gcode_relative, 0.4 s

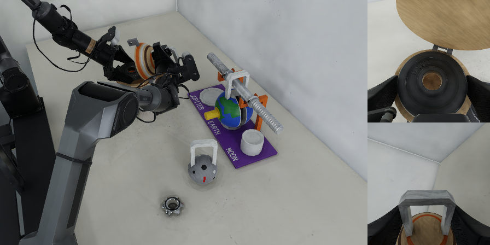R 432 178 154, 44 89 -9, 23 -21 -95, 62. L 329 267 86, 70 -28 -66, -37 -93 0, 94. Camera 126 -558 669, 31 64 -71, 89 -45 -1

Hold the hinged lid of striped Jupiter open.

T1 G91 G1 X1.2 Y-0.6 Z1.3 A0.1 B-0.2 C-0.4 S21.4
T2 G91 G1 X0.2 Y0.3 Z-9.0 A0.3 B0.3 C-0.4 S52.9
